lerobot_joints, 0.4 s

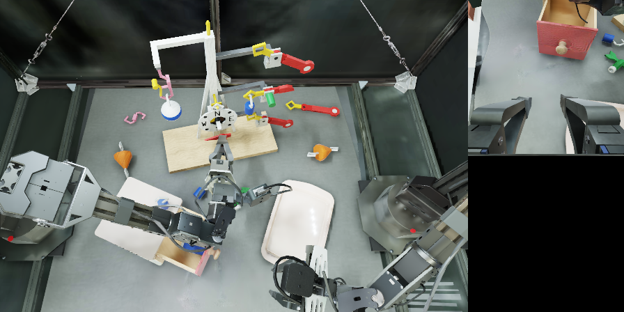R joints 45 -5 42 -63 44 103, -162 -125 110, 16 69 -70, 98 -22 0, 35. L joints -9 36 -1 87 90 -36, 138 -16 164, 99 -13 -4, 4 -1 100, 19. Camera -196 -27 821, 42 -2 -91, -2 -100 1
{"right_j1.pos": 45.0, "right_j2.pos": -5.1, "right_j3.pos": 41.7, "right_j4.pos": -62.7, "right_j5.pos": 43.6, "right_j6.pos": 102.7, "right_grip.pos": 55, "left_j1.pos": -9.4, "left_j2.pos": 36.5, "left_j3.pos": -0.6, "left_j4.pos": 86.5, "left_j5.pos": 90.0, "left_j6.pos": -35.9, "left_grip.pos": 30}

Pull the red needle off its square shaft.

{"right_j1.pos": 45.0, "right_j2.pos": -5.1, "right_j3.pos": 41.7, "right_j4.pos": -62.7, "right_j5.pos": 43.6, "right_j6.pos": 102.7, "right_grip.pos": 56, "left_j1.pos": -8.4, "left_j2.pos": 31.3, "left_j3.pos": -4.4, "left_j4.pos": 67.5, "left_j5.pos": 78.5, "left_j6.pos": -38.1, "left_grip.pos": 8}
